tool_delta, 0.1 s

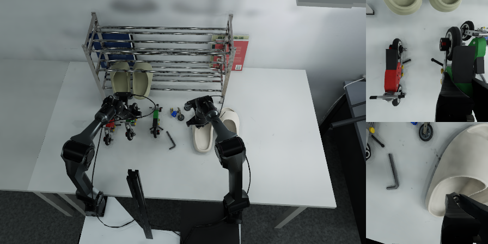R 65 1246 718, -1 100 9, 92 -2 38, 16. L -263 1211 748, 16 93 32, 99 -13 -11, 23. Camera 1351, -1 86 51, 100 1 0

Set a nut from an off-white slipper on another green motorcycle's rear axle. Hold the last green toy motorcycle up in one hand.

R514493477495510476484 L528523475480514507477
